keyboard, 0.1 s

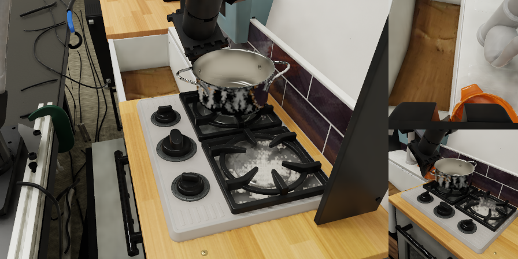R 10 319 597, -13 85 51, 93 -8 36, 4. Camera 343, 0 61 79, 100 0 0

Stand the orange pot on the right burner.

> x4
